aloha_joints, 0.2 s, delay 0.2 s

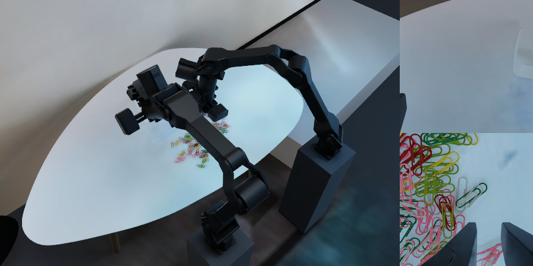R joints 34 123 104 -64 0 -53, 371 -4 63, 10 7 -99, 99 -6 10, 14. L joints -2 70 73 -44 0 -1, 353 241 267, 75 -2 -66, -2 -100 1, 86. Camera -321 611 1077, 48 -42 -77, -66 -75 0
[-0.027, 1.223, 1.275, -0.768, 0.002, -0.010, 1.00, 0.588, 2.152, 1.815, -1.109, -0.001, -0.922, 0.16]

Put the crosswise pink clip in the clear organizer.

[-0.027, 1.223, 1.275, -0.768, 0.002, -0.010, 1.00, 0.717, 1.987, 1.487, -1.094, -0.001, -1.018, 0.15]
